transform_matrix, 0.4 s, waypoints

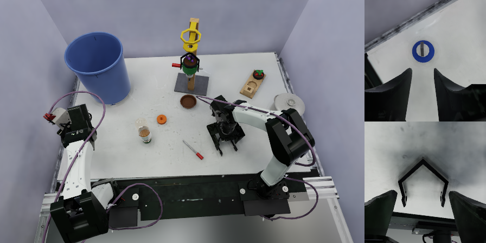R 213 -181 21, 1 1 -100, 28 -96 -1, 88. L 227 439 141, 39 66 -64, 86 -51 -1, 35. Camera -158 35 957, 47 -2 -88, -5 -100 0
right matrix: 0.960 0.281 0.013 0.213 0.281 -0.960 0.012 -0.181 0.015 -0.008 -1.000 0.021; gripper: 0.088
left matrix: 0.339 0.858 0.387 0.227 0.548 -0.514 0.659 0.439 0.765 -0.011 -0.644 0.141; gripper: 0.035

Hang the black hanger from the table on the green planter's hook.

right matrix: 0.959 0.282 -0.007 0.212 0.282 -0.959 0.005 -0.182 -0.006 -0.007 -1.000 0.014; gripper: 0.089
left matrix: 0.339 0.857 0.388 0.227 0.549 -0.515 0.658 0.439 0.764 -0.010 -0.645 0.141
